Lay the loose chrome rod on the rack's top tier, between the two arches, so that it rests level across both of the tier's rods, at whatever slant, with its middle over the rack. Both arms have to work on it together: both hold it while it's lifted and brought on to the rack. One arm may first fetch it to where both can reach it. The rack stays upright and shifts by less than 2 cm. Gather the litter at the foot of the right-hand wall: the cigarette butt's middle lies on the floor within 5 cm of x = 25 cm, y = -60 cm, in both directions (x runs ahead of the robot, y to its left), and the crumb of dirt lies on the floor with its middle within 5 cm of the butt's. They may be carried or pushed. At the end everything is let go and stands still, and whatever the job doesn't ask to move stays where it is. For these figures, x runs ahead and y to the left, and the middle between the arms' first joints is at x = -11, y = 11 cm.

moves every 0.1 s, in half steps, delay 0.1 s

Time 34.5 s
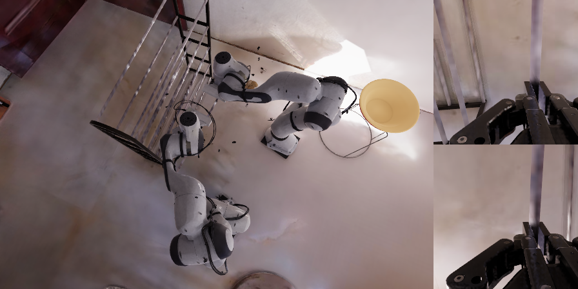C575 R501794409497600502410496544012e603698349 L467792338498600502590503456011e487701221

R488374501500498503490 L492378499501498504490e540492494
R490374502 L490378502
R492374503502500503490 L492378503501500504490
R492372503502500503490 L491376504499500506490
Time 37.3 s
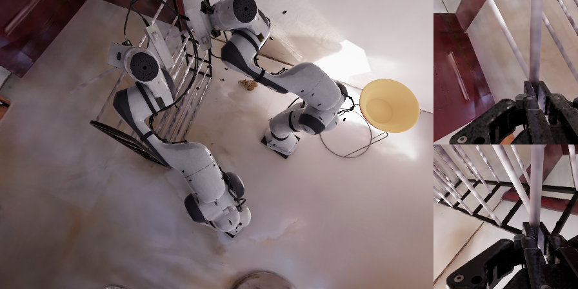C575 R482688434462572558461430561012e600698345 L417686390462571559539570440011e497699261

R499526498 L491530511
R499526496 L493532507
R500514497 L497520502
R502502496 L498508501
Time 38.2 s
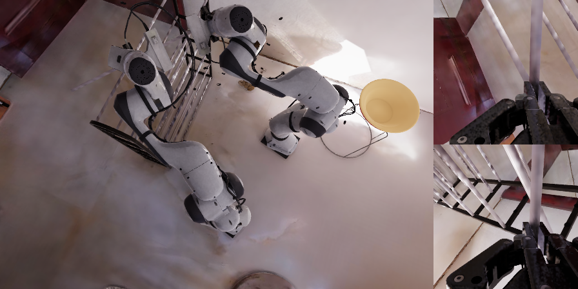C575 R482693435462571560463429560012e601699342 L415692392463571560537570440011e497699261

hold
hold
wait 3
R500508500 L500508500
R500518500 L500518500
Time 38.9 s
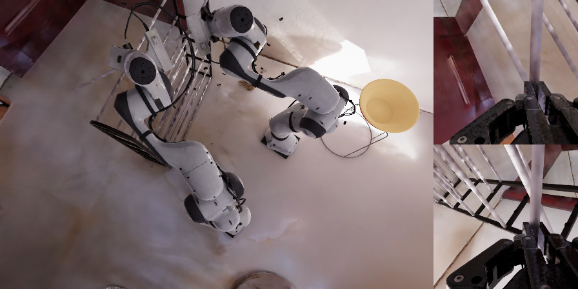C575 R482693434462571560463429560012e601699341 L415692392463571559537570439011e497698261

R500522500 L500520500
R499520498 L502518499
R499514498 L502512499
R498512501 L502510499
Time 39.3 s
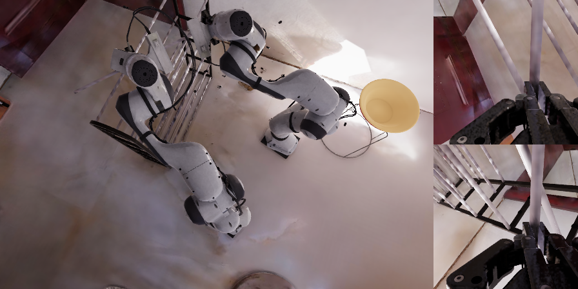C575 R482697434463571560463429560012e602700340 L415696392463571559537570439011e497698259

R498508501500502500528 L502504499503502500529
R500504500500502500528 L502502499503502500529
R500502500500502500528 L502500499502502499528
R500502503500502500520 L503502498499502498519
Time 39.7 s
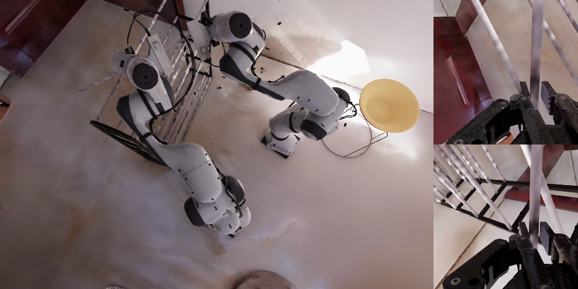C575 R482698434463571560463429560025e602700340 L415697392462570560537571440026e497698258

R500502503500500500511 L504500499500502500509
hold
hold
hold
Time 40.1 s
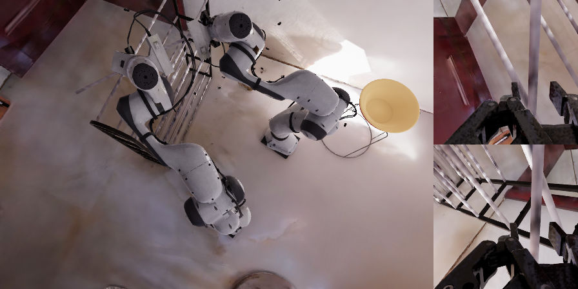C575 R482699434463571560463429560041e602700340 L415698393463570560537571440040e497698258

hold
hold
hold
hold
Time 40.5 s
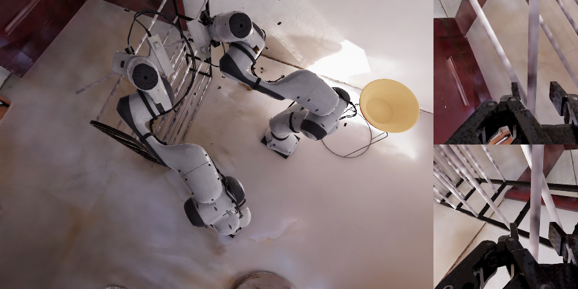C575 R482699434463571560463429560041e602700340 L415698392463570560537571440040e497698257

R504490492 L504490492
R509480484 L509480484
R518462473 L515462472
R524454464 L519454467
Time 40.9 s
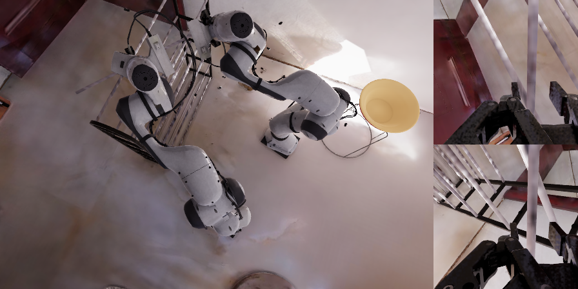C575 R483696432462570560463429560041e602700339 L417695390463570561536571440040e497697256

R526446460 L522446462
R526446457 L523446460
R524452464 L519452465
R518462470 L518462473
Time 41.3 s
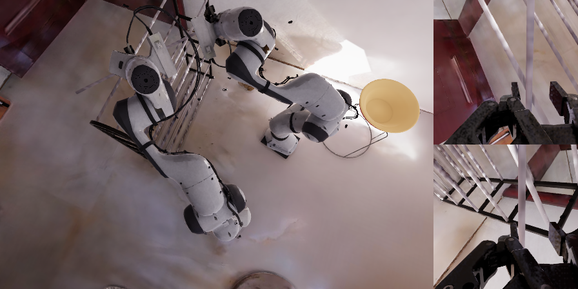C575 R488685425463570560463429560041e604701338 L421683382464570561536571440040e497697251

R512474479 L510476483
R509482484 L508482487
R503492490 L503492493
R499498496
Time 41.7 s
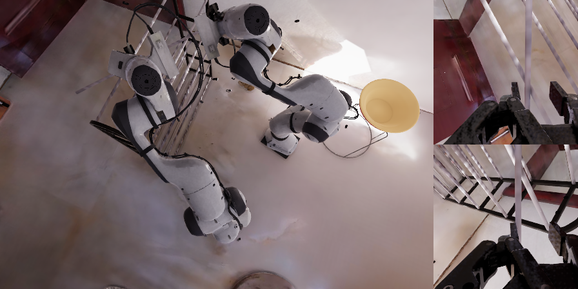C575 R490679421463570560463429560041e604701338 L424678379464570561536571440040e497697249

hold
hold
hold
hold
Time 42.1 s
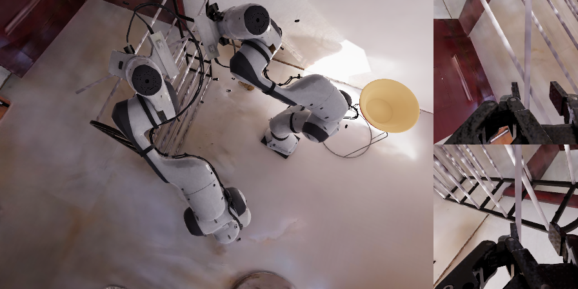C575 R490679421463571560463429560041e604701338 L424678379463571561537571440040e497697249

hold
hold
hold
hold
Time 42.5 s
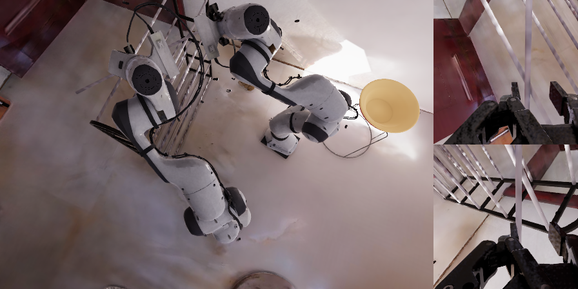C575 R490679421463571560463429560041e603701338 L424678379463570561537571440040e497697250

hold
hold
hold
hold
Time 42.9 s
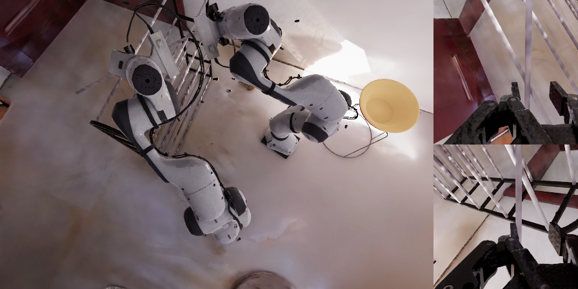C575 R490679421463571560463429560041e603701338 L424678379463570561537571440040e497697250

hold
hold
hold
hold
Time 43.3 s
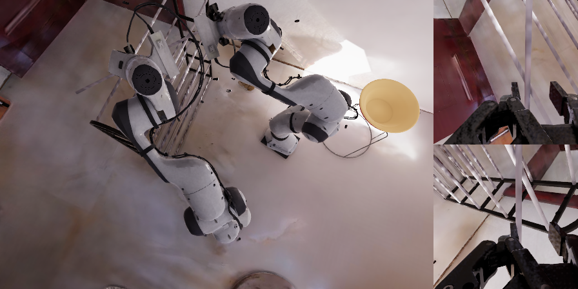C575 R490679421463571560463429560041e603701338 L424678379463570561537571440040e497697250

hold
hold
hold
hold
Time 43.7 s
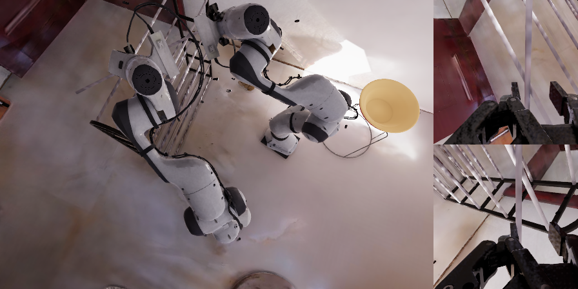C575 R490679421463571560463429560041e603701338 L424678379463570561537571440040e497697250

done
